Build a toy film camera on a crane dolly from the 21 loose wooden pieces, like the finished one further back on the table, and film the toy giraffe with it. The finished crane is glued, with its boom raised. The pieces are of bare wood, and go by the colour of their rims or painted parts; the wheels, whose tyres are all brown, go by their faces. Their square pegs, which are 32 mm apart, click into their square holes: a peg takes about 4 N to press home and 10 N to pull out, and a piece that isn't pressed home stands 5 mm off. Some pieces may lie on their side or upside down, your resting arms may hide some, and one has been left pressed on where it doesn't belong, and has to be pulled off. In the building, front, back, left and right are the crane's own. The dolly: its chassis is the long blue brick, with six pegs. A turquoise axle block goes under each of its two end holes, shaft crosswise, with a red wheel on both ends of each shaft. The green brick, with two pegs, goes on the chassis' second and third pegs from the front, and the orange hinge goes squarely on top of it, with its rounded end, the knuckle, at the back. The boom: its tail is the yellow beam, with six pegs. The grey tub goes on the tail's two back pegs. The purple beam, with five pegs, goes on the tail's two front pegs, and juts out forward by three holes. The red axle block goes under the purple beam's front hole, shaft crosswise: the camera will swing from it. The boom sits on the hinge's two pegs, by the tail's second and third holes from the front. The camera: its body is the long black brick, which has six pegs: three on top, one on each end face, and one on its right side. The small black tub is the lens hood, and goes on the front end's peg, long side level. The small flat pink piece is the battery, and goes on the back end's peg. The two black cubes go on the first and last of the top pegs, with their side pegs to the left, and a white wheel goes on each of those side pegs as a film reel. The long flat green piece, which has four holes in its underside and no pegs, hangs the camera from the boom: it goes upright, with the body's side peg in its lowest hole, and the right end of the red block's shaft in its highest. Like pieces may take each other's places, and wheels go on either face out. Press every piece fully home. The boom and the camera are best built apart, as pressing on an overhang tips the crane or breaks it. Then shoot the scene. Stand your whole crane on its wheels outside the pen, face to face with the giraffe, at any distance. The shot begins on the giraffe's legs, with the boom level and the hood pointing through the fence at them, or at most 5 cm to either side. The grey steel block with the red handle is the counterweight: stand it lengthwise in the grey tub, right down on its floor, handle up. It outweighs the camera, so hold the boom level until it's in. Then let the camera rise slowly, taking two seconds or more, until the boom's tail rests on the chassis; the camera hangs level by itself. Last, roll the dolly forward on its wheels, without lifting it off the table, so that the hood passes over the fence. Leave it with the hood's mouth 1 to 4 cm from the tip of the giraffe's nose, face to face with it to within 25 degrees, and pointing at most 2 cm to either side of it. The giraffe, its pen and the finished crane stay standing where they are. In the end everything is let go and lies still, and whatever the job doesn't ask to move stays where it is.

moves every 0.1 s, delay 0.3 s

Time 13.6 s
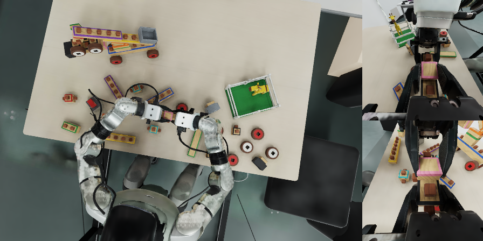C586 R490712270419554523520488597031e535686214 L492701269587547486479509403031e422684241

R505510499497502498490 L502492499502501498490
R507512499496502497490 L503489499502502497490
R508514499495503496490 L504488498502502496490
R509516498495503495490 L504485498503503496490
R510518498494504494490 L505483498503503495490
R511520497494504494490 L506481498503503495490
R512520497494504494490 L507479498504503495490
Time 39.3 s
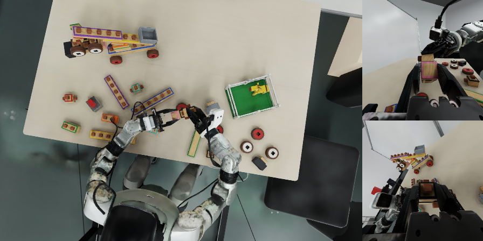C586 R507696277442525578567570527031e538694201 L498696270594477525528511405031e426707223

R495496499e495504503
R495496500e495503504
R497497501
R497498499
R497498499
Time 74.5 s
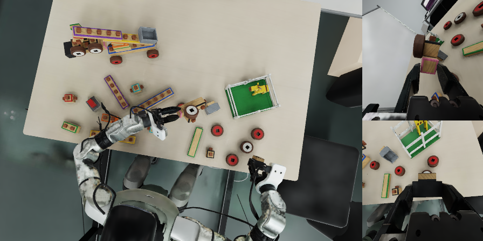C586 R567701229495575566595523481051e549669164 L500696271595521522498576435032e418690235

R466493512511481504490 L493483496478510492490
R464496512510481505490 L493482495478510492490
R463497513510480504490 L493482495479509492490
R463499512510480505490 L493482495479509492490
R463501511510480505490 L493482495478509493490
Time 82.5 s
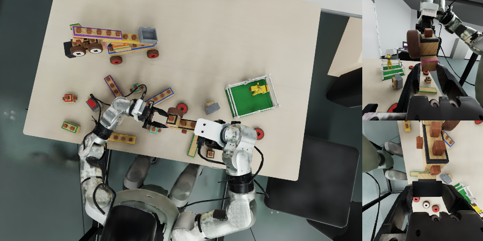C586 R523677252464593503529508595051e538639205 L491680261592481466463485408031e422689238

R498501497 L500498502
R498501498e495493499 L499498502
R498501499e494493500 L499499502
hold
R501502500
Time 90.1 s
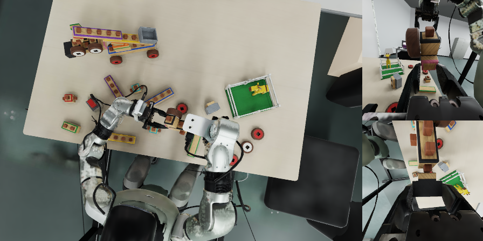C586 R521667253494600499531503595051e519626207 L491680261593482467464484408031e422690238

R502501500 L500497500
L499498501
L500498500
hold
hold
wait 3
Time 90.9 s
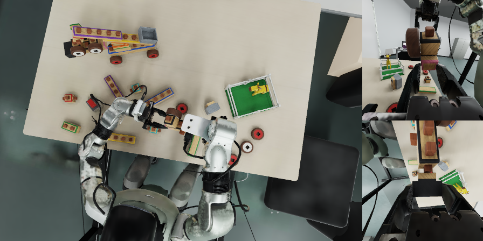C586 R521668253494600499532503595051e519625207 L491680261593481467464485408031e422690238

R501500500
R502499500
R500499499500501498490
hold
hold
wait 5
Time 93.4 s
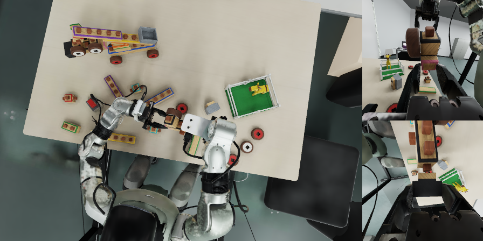C586 R522667253496600499533502594051e518625207 L491680261593481467464485408030e422690238

hold
hold
R501499500
R503499500
R500500500
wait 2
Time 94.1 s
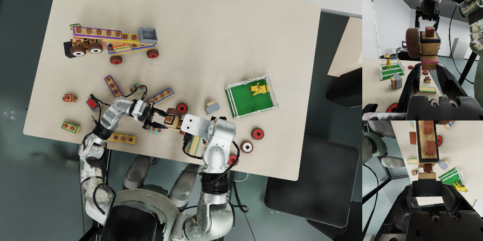C586 R522667252497600499533502594051e518625207 L491680261593481467464485408030e422690238

hold
hold
R501499501
R502499501500500499490
R500499501
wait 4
R502498500
R503499500
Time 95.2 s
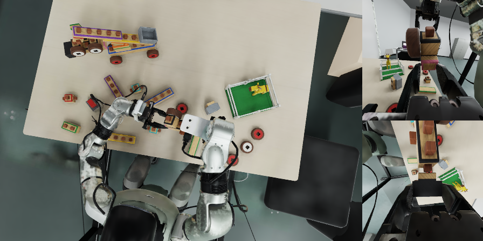C586 R522667252498600499533502595051e518625207 L491680261593481467464485408030e422690238

R501499500
hold
hold
hold
hold
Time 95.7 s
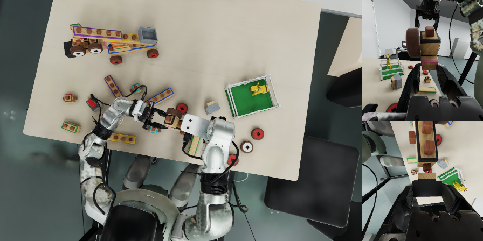C586 R522667253498600500533501594051e518625207 L491680261593481467464485408030e422689238

R501500500
R502499500
R502499500500501500490
R502500500
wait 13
R502507500502500502490 L499486502505499505490
R503515499503499504490 L499471505511499509490
R502516499503499504490 L499472504510499509490
R500524499504498506490 L500502504509499509490
R500532500507497509490e532513490 L499529504509498509490
R500535499507497511490e537518489 L499536505510498509490
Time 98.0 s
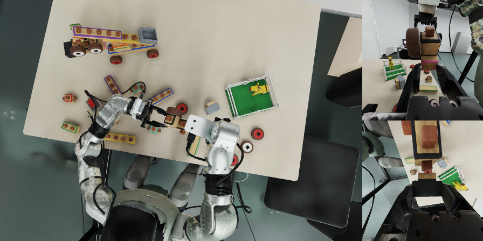C586 R525670252496600502535500594051e523626205 L491672262594491466465492407030e421685240

R500535500508495508490 L499540504510498509490
R497533502509494507490 L499543504511498510490
R497533501508494508490 L499543503511498510490
R497533501508494509490e524525492 L499543503511498510490
R498534501509494510490e524528492 L499544503512499510490
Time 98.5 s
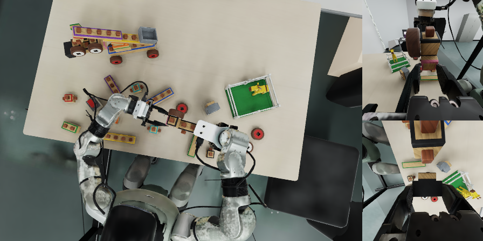C586 R528685252481598512536496593051e534633201 L491685263594509468467501405030e421684240

R497530503511494509490 L499543503511499510490
R493525506512493509490 L498540503510498509490
R493524505510494509490 L498535502509498508490
R493521505509495509490 L498530502507498507490
R495515506509496507490 L499524502506499506490
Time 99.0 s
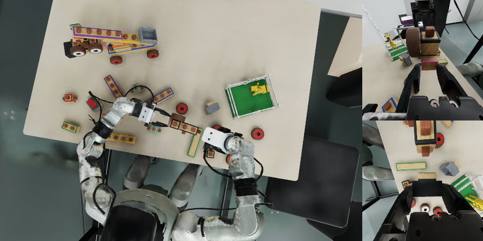C586 R531702250468593520534492594051e543643198 L491702263592527471467512406030e422688239

R495507506507497505490 L499517502504499504490
R491504506505497504490 L499510501
R489504506504498504490 L498506500
R487505506504498504490 L498504500
R487502507504498504490 L499503500
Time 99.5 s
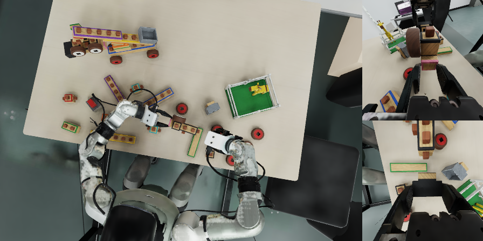C586 R531711251460588526532487594051e546648198 L491711264590537475466518408030e423690238

R487501507504498504490 L499503500
R486501506504498504490 L499503501
R486501506504498505490 L499502500
R487500506503498504490
R488497505503498504490
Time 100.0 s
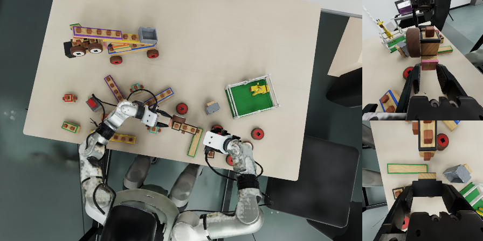C586 R529715251458587527531486594051e546650200 L491711264590537475467518407030e423690238

R491495506503500503490e502503498
R492494504502500503490
R492494504502499502490
R491494503502498502490
R494497502
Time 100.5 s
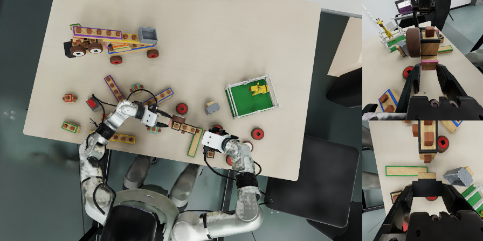C586 R528716252456585529532485593051e546651200 L491712264590537475467517407030e423690238

R496498501
R498499501
hold
hold
hold
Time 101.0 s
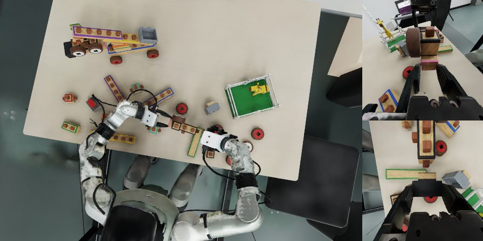C586 R526715253455584529531484594051e546651200 L491712264590537475467517407030e423690238

hold
R498500501
R495501502501500500490
R492501503
R493500503
R495500502
R495498503
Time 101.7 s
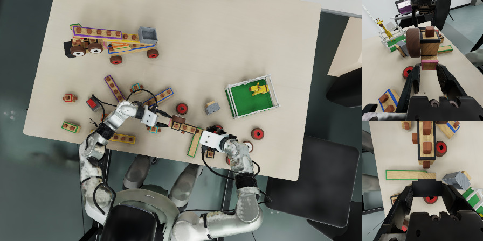C586 R524715253455584529531484594051e546651200 L491712264590537475467517407030e423690238

R494498503
R494498504
R495498503
R497498503
R498498502
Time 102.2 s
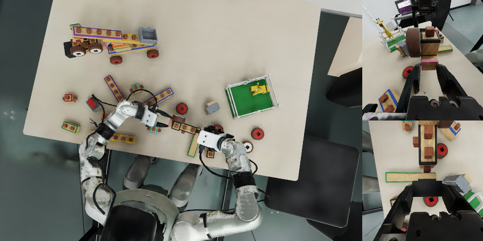C586 R523715253455584529530484594051e546651201 L491712264590537475467517407030e423690238

R498498502
R498498502
R498498502
R498498502
R498499501
R498499501
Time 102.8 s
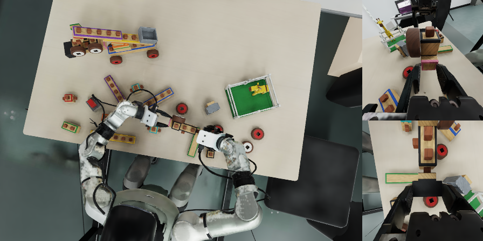C586 R522715254455584529531484594051e546651201 L490712264590537475467517407030e423690238

hold
hold
hold
hold
R495498501501499501490 L502499499500501499490
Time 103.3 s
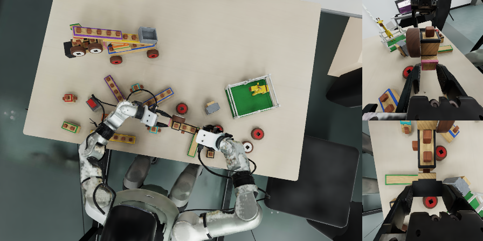C586 R522715254454584530530483594051e546651201 L490712264590537475467517407030e423690238

R490497502501498502490 L503498498
R482494504502497503490 L505496496500502497490
R477490506502496505490 L507494494500503496490
R477490505502495505490 L508493494500503496490
R481491505504494505490 L507494494500503497490
R482491506507493506490 L508494494500503497490
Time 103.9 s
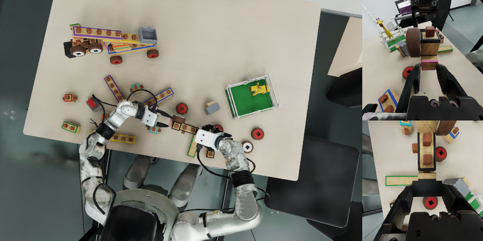C586 R520715254454584529530484594051e546651202 L491712264590536475467517407030e423690238

R482491505506493505490 L508495494500503497490
R483490505505494504490 L508494494500502497490
R488492504503496502490 L506496496500502497490
R491494503502497501490 L505497497500501498490
R495496502502497501490 L504498497
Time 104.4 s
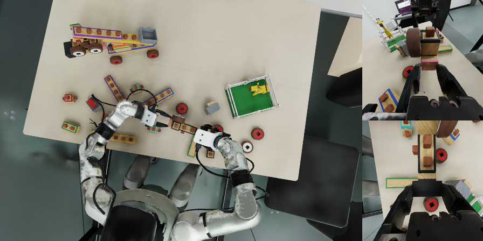C586 R519715255453583530531484594051e545651202 L490712264590537475467517407030e423690238

R496497501501498501490 L503499498500501499490
R499498501501498500490 L502500498500501500490
R501500500500499499490 L501501499
R503501500 L501501500500500501490
R504501499500500498490 L500501500
R503501500
R502501499
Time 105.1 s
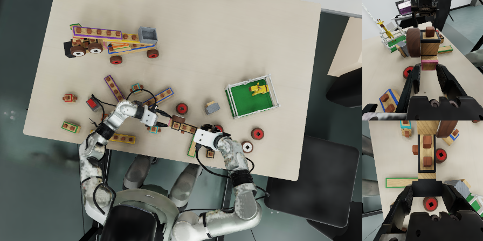C586 R520715255454584530531484594051e545651202 L490711264590536475467518407030e423690238

hold
hold
hold
hold
hold
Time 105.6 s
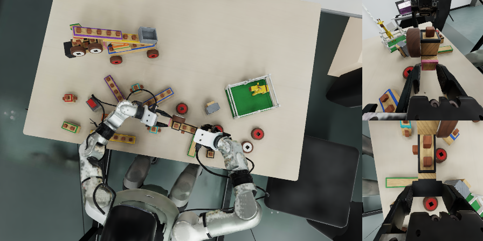C586 R520715255454584529531484594051e545651202 L490712264590536475467517407030e423690238

L500500500500500500522
L500501500500500500522
L500500500500500500519
hold
hold
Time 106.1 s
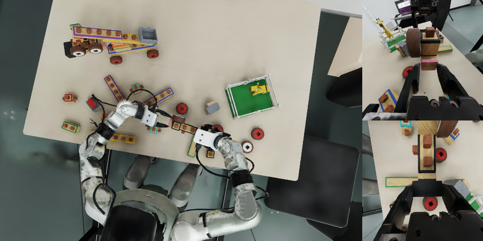C586 R520715254455584529530483594051e545651202 L490712264590537475467517407048e423690238

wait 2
R492496501498498508490 L487495503498499499500
R485493502496497515490 L475489506497499498500
R479489504495497520490 L472482505490497493500
R477485506496497522490 L478480501484496489500
R478485506497498522490 L483481499480494486500
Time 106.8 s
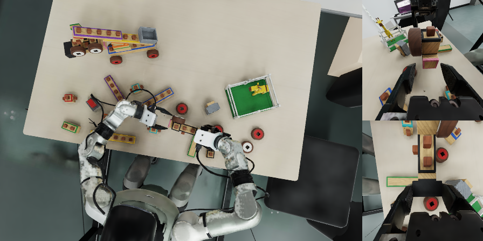C586 R518715254449582525529489595051e545652203 L486710265589537475467516407052e421690237

R478485506497498522490 L486481499480494485500
R478484506498499523490 L489481497481495485500
R478484506498499523490 L490481497481496485500
R480483506499500523490 L491481496481496484500
R480483506500500523490 L491481496481496484500
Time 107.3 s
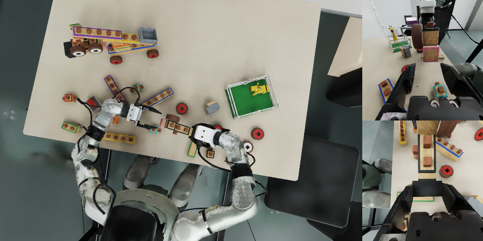C586 R509711254425564517526505596051e545657207 L479703264596514475475498403052e416691234

R481483506501501523490 L498481495483497485500
R480483506501501523490 L504481495485497486500
R481483507501502523490 L505487496491498490500
R481483507502503523490 L502494498495499495500
R488487506502503515490e501516498
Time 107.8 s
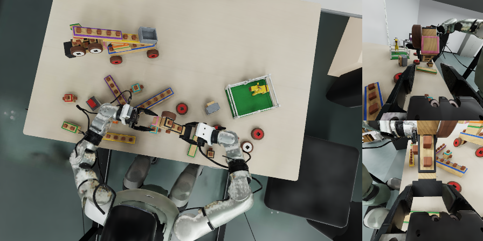C586 R500707255408537515522517596051e544664209 L478696262597487480477479405052e414693230

R490487505502503514490e501516496
R490488504502502512490
R488489503502502513490
R491490503502501510490
R493491503502502509490
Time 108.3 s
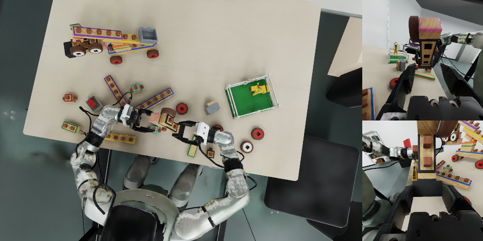C586 R495703256403514519522522595051e544671209 L478694262597483481477477405052e414694229

R493491502502502509490
R492492502502503510490
R490491502502503511490e499515496
R491491502501502510490e499515495
R494492502502500506490
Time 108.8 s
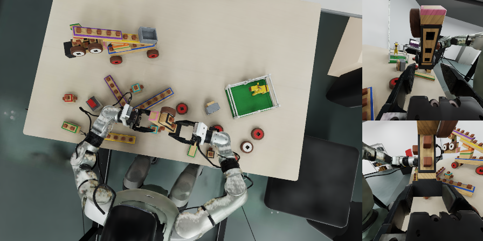C586 R492701257402502522522523595051e543675209 L478694262597482481477476406052e414695229

R496493501502499502490
R498496500
hold
R500498500
hold
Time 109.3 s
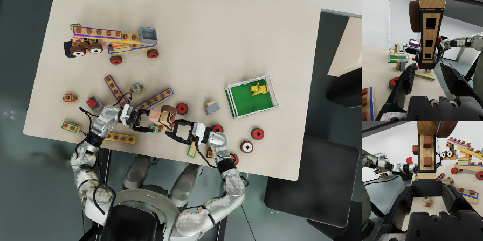C586 R490699258403494524522524595051e543679208 L478694262597482481477476406052e414695229

hold
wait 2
L509498498
L515496497501499499500
L518495496
L514497497
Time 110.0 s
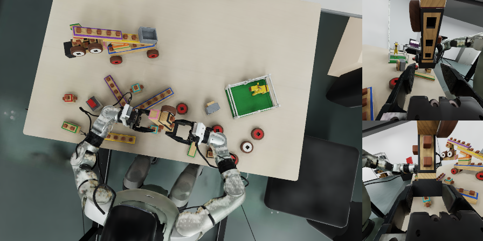C586 R490699258403494524522524595051e543679208 L479694262597482482478476406052e414695229

L512499497
L510499498
L510499497
L510499498
L510499497
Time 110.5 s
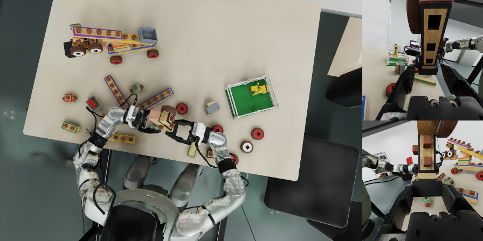C586 R490699258403494524522524595051e543679208 L485693261597480483478476405052e416696230

L510498497
L508499497
L505499498
L503500499
hold
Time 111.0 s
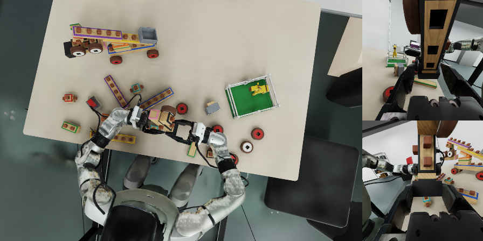C586 R490699258403494524522524595051e543679208 L488692260597481483478476405052e417696230

hold
L501500500502501501460
L501500500501501501460
L500501500500500500462
L500501500500500500470
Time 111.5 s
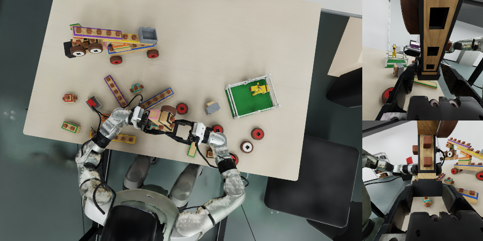C586 R490699258403494524522524595051e543679208 L489692260597481482478477405039e417696231

L500501500500500500470
L500501500500500500470
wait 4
R499500499500500500521
R499500499500500500521
R499500500500500500518
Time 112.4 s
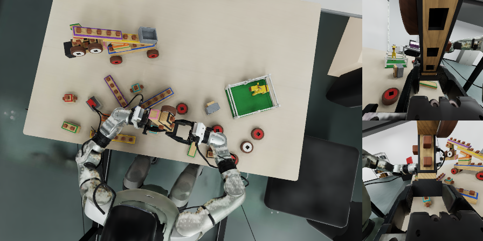C586 R490699258403494524522524595051e543679208 L489692260596481481477477405031e417696231

hold
hold
hold
hold
R514500496499501501500
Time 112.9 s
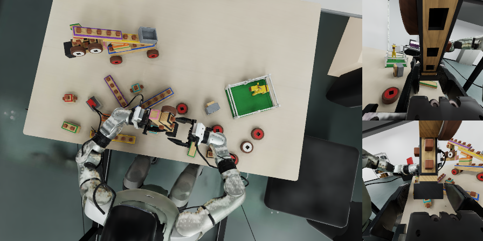C586 R489698258403493524521524595071e544678206 L489692260597482482478477405031e417696231

R527499492498502501500
R531487491493508504500
R525474492490513508500
R515467491487515510500e517479463
R507466491486516511500e513480463
R507466490486516509500
R508466488486515507500
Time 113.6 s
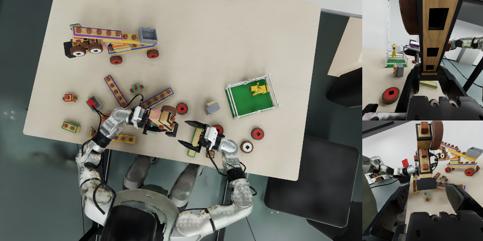C586 R501693254408493538533534588071e548672198 L489692260597482482478477405031e417696231

R512476483485515506500
R515482480484516505500
R517482477487515501500
R520466479494514496500
R529473475494515491500
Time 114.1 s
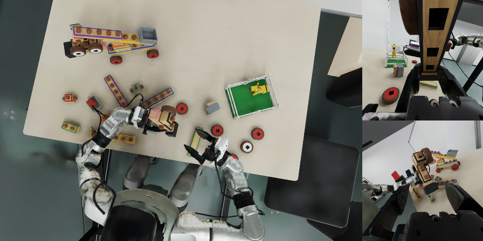C586 R508688247422501563551561561071e551664179 L489692260597482482478477405031e417696231

R535484471492516487500
R524489480496510487500e486508467
R514499486496507487500e489510480
R515517483490510488500
R515528481485512486500
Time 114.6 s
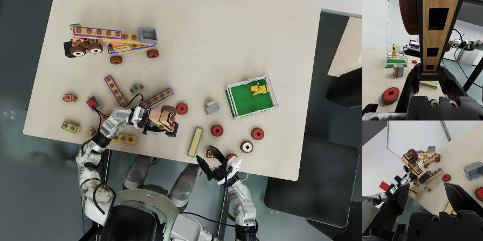C586 R520683238439515578566564540071e546668158 L489692260597481482478477405031e417696231

R513527485486512486500
R509528489487511485500
R508530490487511485500
R506534491487510483500
R506536492487510482500
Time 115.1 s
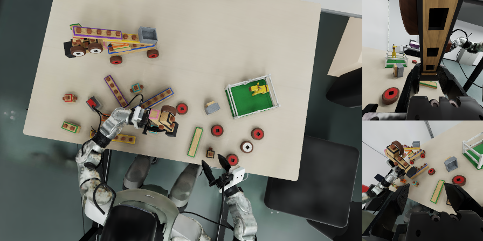C586 R526692232457538582583553518071e542669151 L489692260597481482478477405031e417696231

R505539493488509482500
R504540493489508481500
R504538493490507482500
R502534493491505484500
R501529493492504487500
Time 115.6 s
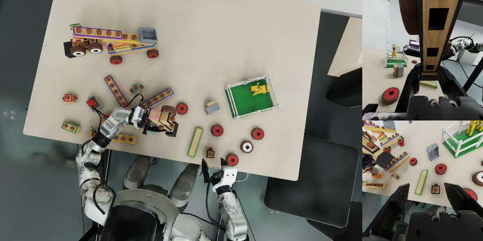C586 R529706231483560578596529498071e542669151 L489692260597481482478477405031e417696231

R501524494494503490500
R500521495495502493500
R500518495496501495500
R499516495496501496500
R501515495496502496500
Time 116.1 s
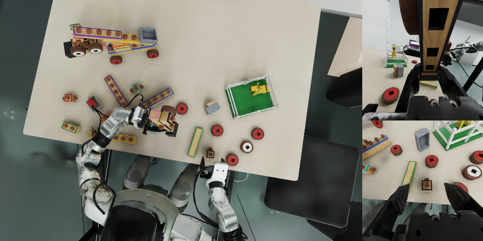C586 R530716231500567574599509491071e545671156 L489692260597481482478477405031e417696231

R500514496496501496500
R500514495496501497500
R500513495496501497500
R500510494496501499500
R499507494497500500500
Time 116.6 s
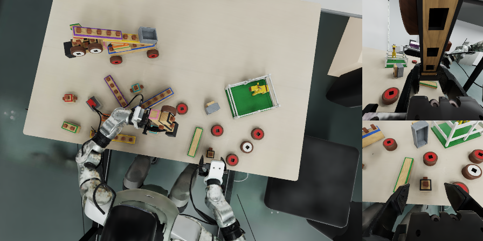C586 R530721231506568573599502490071e546674158 L489692260597481482478477405031e417696231

R499506494
R498505495
R498504495
R498504495
R498503496
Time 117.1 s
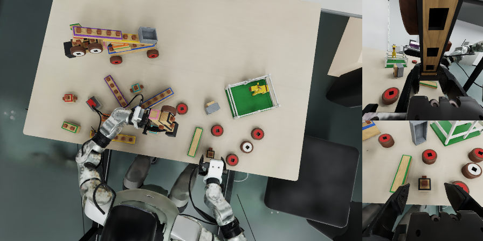C586 R531722231508569572599500489071e546675159 L489692260597481482478477405031e417696231

R498501499
R498500499
hold
hold
hold
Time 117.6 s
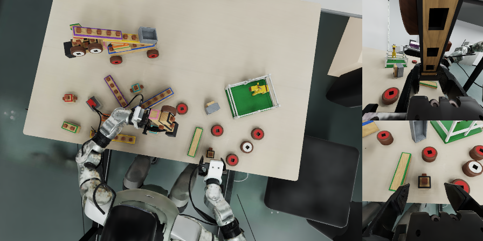C586 R531723230507570571599501489071e546675159 L489692260597481482478477405031e417696231

hold
R501506506500501500480
R501511511500501500480
R502516511499501500488
R503517506497501499500
